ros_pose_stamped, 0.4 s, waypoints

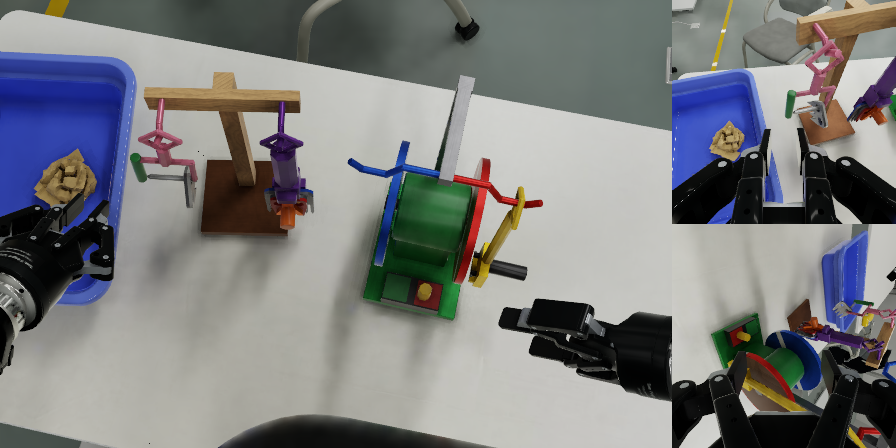R 306 -106 237, 11 77 -62, 8 62 78, 69. L 320 369 243, 81 -2 -58, -4 -100 -3, 26. Camera 78 32 1034, 35 9 -93, 25 -97 0
right_pose: {position: {x: 0.3057, y: -0.1058, z: 0.2366}, orientation: {x: 0.062, y: 0.899, z: 0.433, w: 0.031}}
right_gripper: {position: 0.0690}
left_pose: {position: {x: 0.3203, y: 0.3688, z: 0.2428}, orientation: {x: -0.889, y: 0.024, z: -0.458, w: 0.002}}
left_gripper: {position: 0.0261}

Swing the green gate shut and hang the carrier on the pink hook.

right_pose: {position: {x: 0.3036, y: -0.1084, z: 0.2351}, orientation: {x: 0.064, y: 0.899, z: 0.432, w: 0.032}}
right_gripper: {position: 0.0698}
left_pose: {position: {x: 0.3177, y: 0.3726, z: 0.2411}, orientation: {x: -0.889, y: 0.023, z: -0.457, w: 0.005}}
left_gripper: {position: 0.0268}
